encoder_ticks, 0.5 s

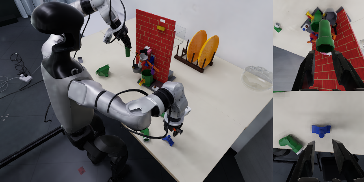R joints -63 -92 56 10 72 85 26, 215 -335 76, 2 -1 -100, 12 -99 1, 29. L joints -125 54 -83 23 42 -78 -22, 326 64 232, 39 -31 -87, 58 82 -3, 27. Camera -118 -534 683, 44 54 -72, 77 -64 0
1330,1006,2689,2164,2870,3010,2343,29,630,2662,1105,2311,2526,1162,1797,27

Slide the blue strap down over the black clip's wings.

1366,1021,2679,2176,2889,2981,2309,29,629,2663,1104,2311,2526,1162,1798,0
